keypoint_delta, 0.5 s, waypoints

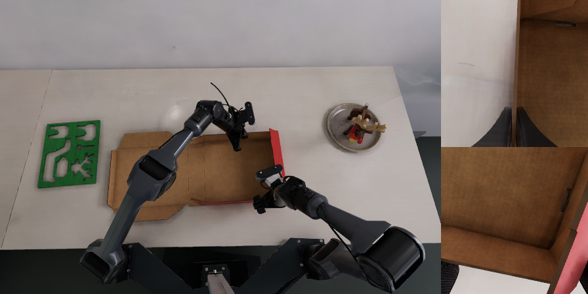R 178 906 181, 0 99 12, 94 -4 34, 100. L 87 919 411, 53 85 0, 10 -6 -99, 3. Camera 956, 0 93 37, 100 0 0

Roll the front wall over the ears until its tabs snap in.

R492500496499500500499501500 L505502497501500503501500494
